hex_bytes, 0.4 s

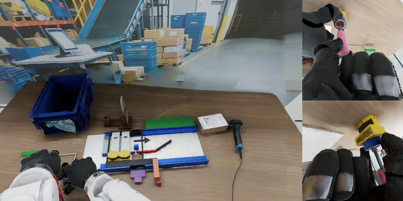R -313 638 209, -78 57 -28, 34 0 -94, 30, tips -16 -120 191, -13 -168 192, -19 -128 102, 4 -122 105, 16 -120 95. L -312 544 213, 11 98 18, -79 -2 61, 16, tips -11 119 192, -17 153 194, -21 118 118, -1 113 120, 10 115 110. Camera 684, 0 71 70, 100 1 0

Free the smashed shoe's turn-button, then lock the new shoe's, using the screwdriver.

800800800800800800CF08008008008008008008008008008008008008008008007B88886838687F29F9FFF800800800800800800800800800800800800800800800
